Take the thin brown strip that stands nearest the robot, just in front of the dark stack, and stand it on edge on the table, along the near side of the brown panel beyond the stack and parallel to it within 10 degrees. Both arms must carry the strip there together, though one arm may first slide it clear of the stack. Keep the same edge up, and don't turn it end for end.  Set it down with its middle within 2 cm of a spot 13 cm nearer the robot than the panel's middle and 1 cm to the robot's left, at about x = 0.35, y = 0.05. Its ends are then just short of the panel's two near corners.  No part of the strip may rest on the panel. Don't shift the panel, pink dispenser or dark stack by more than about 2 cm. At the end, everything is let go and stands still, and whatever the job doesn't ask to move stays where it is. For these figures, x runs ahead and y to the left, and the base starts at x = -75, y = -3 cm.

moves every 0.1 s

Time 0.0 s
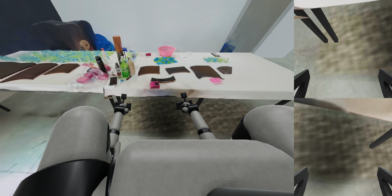C546 R584660384510567574598480504089e577606266 L446662381485567573598519502089e459606265

R501495494499495500494 L507494495499506501495 B500500502
R502489487498491500494 L512485492498511501495
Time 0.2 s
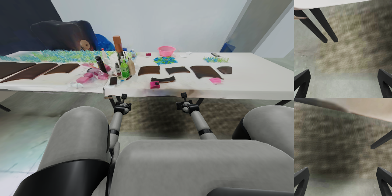C546 R584658382507567574598481508085e579606265 L447660380488568573598520498086e457606264

R505484480496487499488 L518479487497517502488
R504484476495485498492 L520479484495519502491
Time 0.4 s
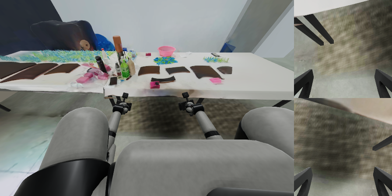C546 R584654379500569572596480518077e585605261 L452655378496569572597521485077e452605261

R505483476495484498488 L521480482495520502487
R505483475495484499492 L521479482495520502492
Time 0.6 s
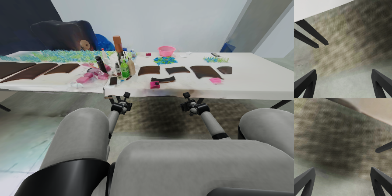C546 R584651374492571569593481530069e592602257 L456651374505572569594521472069e446602258

R507483475495484498487 L522479480495520502488
R508483475495484498492 L522479481495520502492
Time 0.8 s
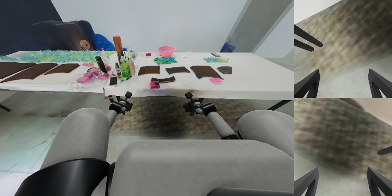C546 R585647369485574566589481541061e599598253 L461647370514574565589521458061e440599257

R506483474495484498488 L522479482495521503487
R506483474495484498492 L522479482495521503492
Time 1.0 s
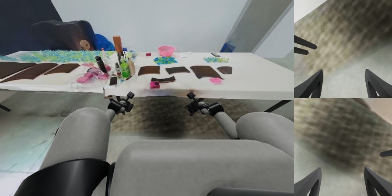C546 R586643364478576561584482552053e606594250 L466644366522577560581520445052e435595257

R504484474495484499487 L522475484496520503488
R504484474496484499492 L522476483496520503492
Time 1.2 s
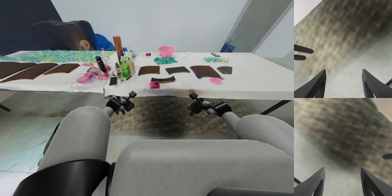C546 R588639359472578557578484561044e611589247 L470639363528579554573519434044e430590258

R504485473496484498488 L524478481495521502487
R502487472495483498492 L523477482496520502492
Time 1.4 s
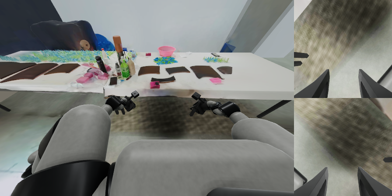C546 R589636354467579551570484569036e615585244 L475636359534582546563517424035e426584259

R501488472494483499487 L523477483496520502488
R502487471494483499492 L524477482496521502492
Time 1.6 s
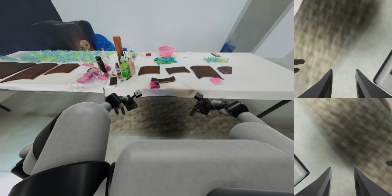C546 R590632349462581544561486578027e618581240 L481632355540584538551514415027e423579261

R502488471495484499488 L523478482496521503487
R500489470495484499492 L523477483497520503492
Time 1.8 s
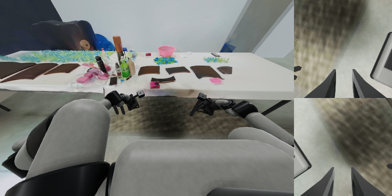C546 R591629344458583538552488584019e619578237 L486628351544585529539511408019e421574264

R499491469494483500489 L523477483497520503490e493467516
R500490471494483500493e501494486 L523478483497520503494e495467517
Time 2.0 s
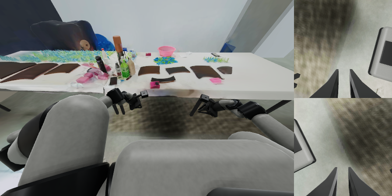C546 R591626338454584530541491591012e619577234 L492625346546586520525509404012e420568267

R502489471494484499500 L521477485497520503500
R504490473495486499500 L519480485497519502500
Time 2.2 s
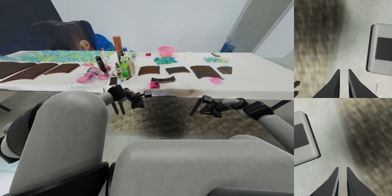C546 R591623333452585521530493595010e619576231 L496621343547588511511506401011e420564270

R503495483497491500500 L512487491498512501500
R503497486497493500500 L511490492498510501500
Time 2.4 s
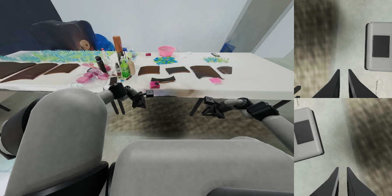C546 R591622329451586516524496597010e619576230 L499619341547588506504504400011e420562271

R504495485497492500500 L513491490498511502500e502485511
R504493487498493499500 L514489491499511501500e503484511
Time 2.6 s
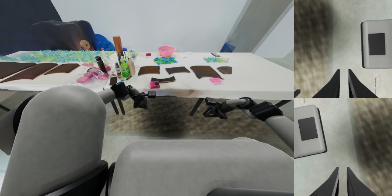C546 R592621326451586511518497598010e619576229 L501618338546589500496503400011e420560273

R503496489498495500500 L509488496500508501500
R502497492499496500500 L506492496499505501500
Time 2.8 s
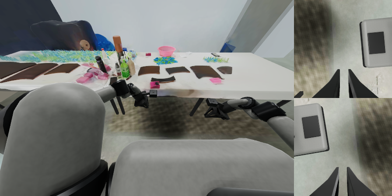C546 R592620324451587509514498599010e618576228 L503616338546589498492502400011e421558274

R502497494499497500500 L506496494499505500500
R502497494499497500500 L505496495499505501500
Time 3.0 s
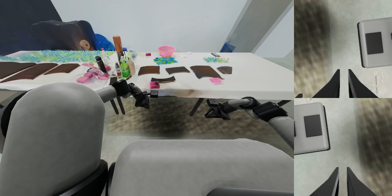C546 R593619323451587507512499599010e618576228 L504615337546589496489501401011e421557275

R502497494499497501500 L505495496499506501500e502488506
R503497494499497501500 L506494496499505501500e502487507
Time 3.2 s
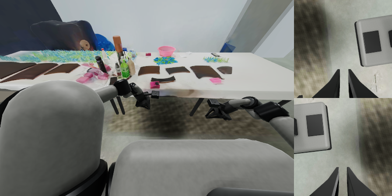C546 R593619322450587505510500600010e618576228 L505615336545589493486500401011e422556276

R503497494 L505493498500504500500
R502497494500498500500 L506494497500504500500
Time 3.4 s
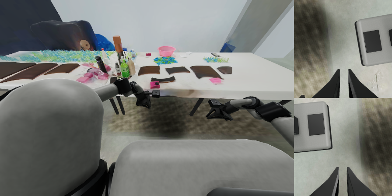C546 R593618321451587504508500600010e618576227 L506614336545589493484501401011e422555277

R500499496 L503498496499503500500
L501498498
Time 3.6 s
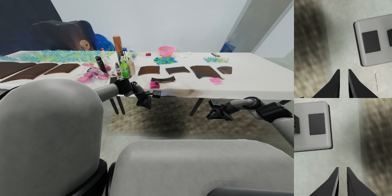C546 R593618321451587504507500600010e618576227 L507614335545589492483500401011e422555277

L500498499
L500498499
L500498499
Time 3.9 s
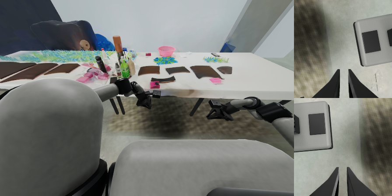C546 R593618321450587504507500600010e618576227 L507614335545589492483500402011e422555277

L500498499
hold
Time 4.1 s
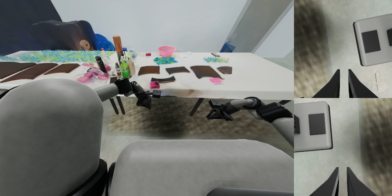C546 R593618320450587504507500600010e618576227 L507613335545589492482500402011e422554278

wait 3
B505499501
B510498502
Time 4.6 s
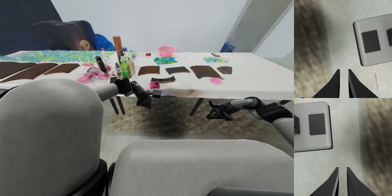C546 R593618320450587504507500600010e618576227 L507613335545589491482500402011e422554278

B514497502
B517496503
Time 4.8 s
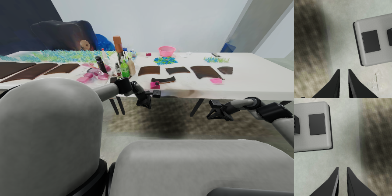C546 R593618320450587504507500600010e618576227 L507613335545589491482500402011e422554278

B518495503
B518495503
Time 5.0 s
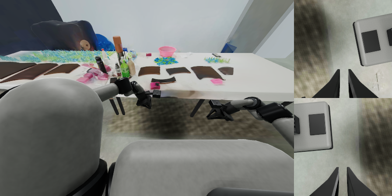C546 R593618320450587504507500600010e618576226 L507613335545589491482500402011e422554278

B519495504
B519496504
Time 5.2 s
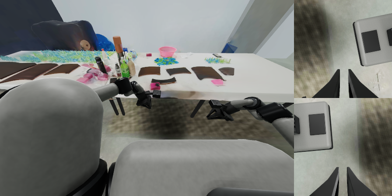C546 R593618320450587504507500600010e617576226 L507613335545589491482500402011e422554278

B519496504
B519496503
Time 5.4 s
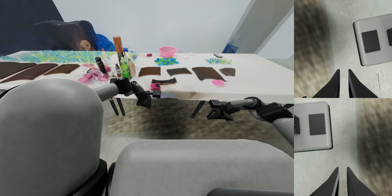C546 R593618320450587504507500600010e618576226 L507613335545589491482500402011e422554278

B518495503
B518495503
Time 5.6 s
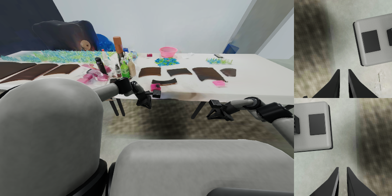C546 R593618320450587504507500600010e618576226 L507613335545589491482500402011e422554278

B518495503
B518496504
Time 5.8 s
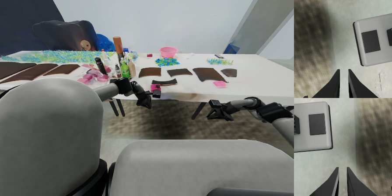C546 R593618320450587504507500600010e617576227 L507613335545589491482500402011e422554278

B519496504
B519496503
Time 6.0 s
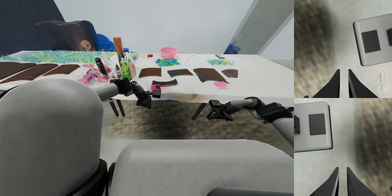C546 R593618320450587504507500600010e618576226 L507613335545589491482500402011e422554278

B519495503
B519495503
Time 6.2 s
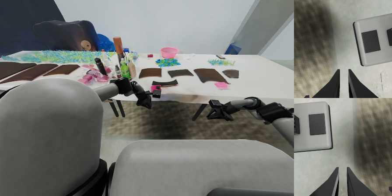C546 R593618320450587504507500600010e618576226 L507613335545589491482500402011e422554278

B518495504
B518495504
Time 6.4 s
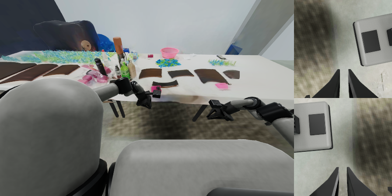C546 R593618320450587504507500600010e618576226 L507613335545589491482500402011e422554278

B518496504
B518496503
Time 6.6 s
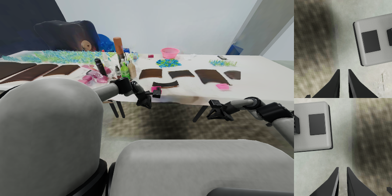C546 R593618320450587504507500600010e618576226 L507613335545589491482500402011e422554278

B519496503
B519495503
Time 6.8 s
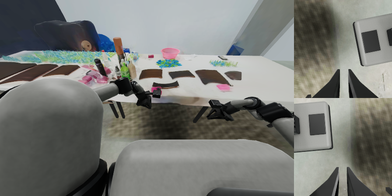C546 R593618320450587504507500600010e618576226 L507613335545589491482500402011e422554278

B519495503
B519495504
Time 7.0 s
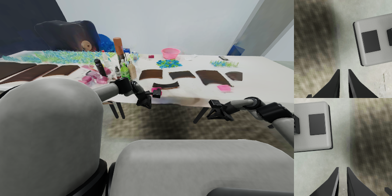C546 R593618320450587504507500600010e618576226 L507613335545589491482500402011e422554278

B518495504
B518496504
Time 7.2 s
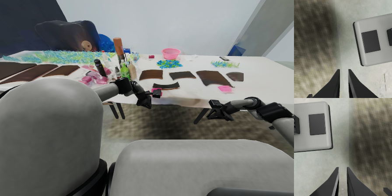C546 R593618320450587504507500600010e617576226 L507613335545589491482500402011e422554278

B518496504
B518496503
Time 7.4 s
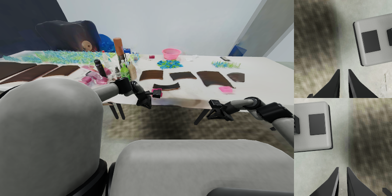C546 R593618320450587504507500600010e618576226 L507613335545589491482500402011e422554278

B519495503
B519495503
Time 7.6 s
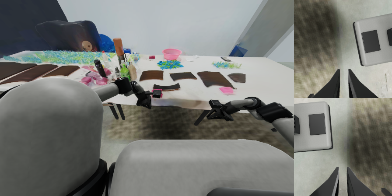C546 R593618320450587504507500600010e618576227 L507613335545589491482500402011e422554278

B519495503
B519495504
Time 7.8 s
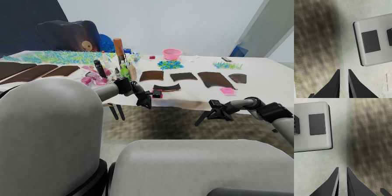C546 R593618320450587504507500600010e618576226 L507613335545589491482500402011e422554278

B518495504
B518496503
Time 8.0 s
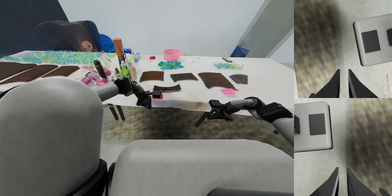C546 R593618320450587504507500600010e617576226 L507613335545589491482500402011e422554278

B518496503
B518496503
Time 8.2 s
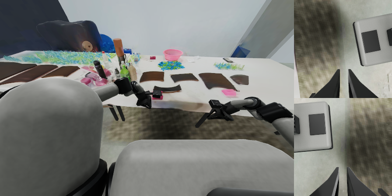C546 R593618320450587504507500600010e618576226 L507613335545589491482500402011e422554278

B519495504
B519495504
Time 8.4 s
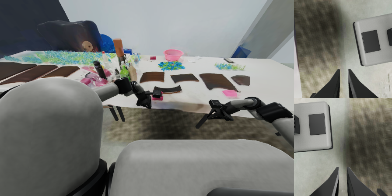C546 R593618320450587504507500600010e618576226 L507613335545589491482500402011e422554278

B519495503
B519495503
